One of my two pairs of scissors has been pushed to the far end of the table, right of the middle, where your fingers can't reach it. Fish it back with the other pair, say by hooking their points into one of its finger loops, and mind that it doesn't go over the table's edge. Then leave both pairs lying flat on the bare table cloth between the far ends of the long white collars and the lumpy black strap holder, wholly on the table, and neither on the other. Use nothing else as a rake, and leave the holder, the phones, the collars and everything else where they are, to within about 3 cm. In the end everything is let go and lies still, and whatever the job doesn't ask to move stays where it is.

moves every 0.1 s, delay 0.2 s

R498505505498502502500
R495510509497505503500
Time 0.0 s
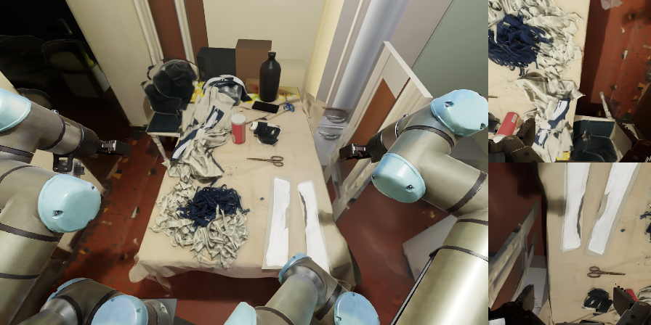C550 R585621353496589546400496500087 L407615353501587550400500501087

R490522521493511507500
R486530528491515509500
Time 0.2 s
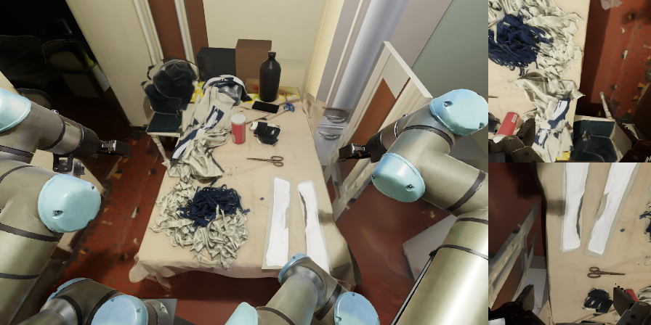C550 R584623354496590544400494502087 L407615353501587550400500501087

R480543539487521513500
R478547544485524514500
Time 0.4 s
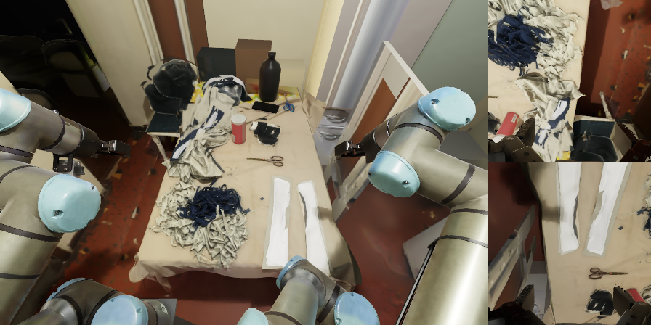C550 R582628359494592540401489512087 L407615353501587550400500501087

R476552549484526516500
R476551549484525516500
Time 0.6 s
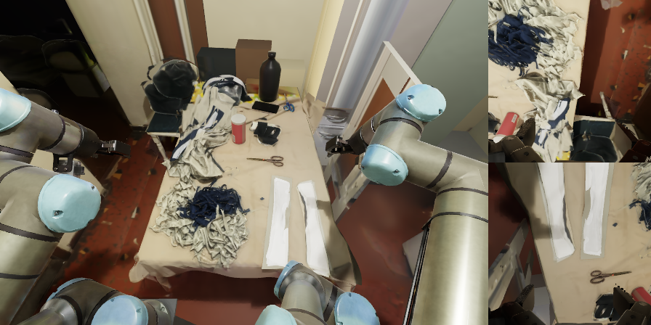C550 R578636367492594533406482528087 L407615353501587550400500501087

R475551548484526516500
R475550548484526516500
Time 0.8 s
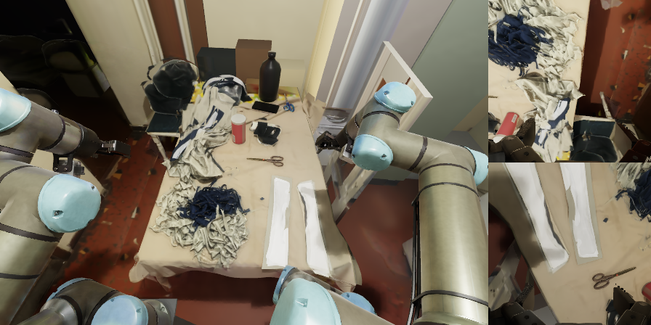C550 R574646376486596525414476545087 L407615353501587550400500501087

R475551549484526516500
R475551549484525516500
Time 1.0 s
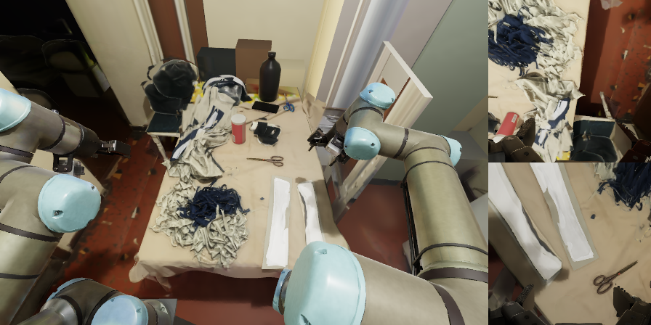C550 R570655385480596518426473561087 L407615353501587550400500501087

R475551549484525516500
R475551549484526516500
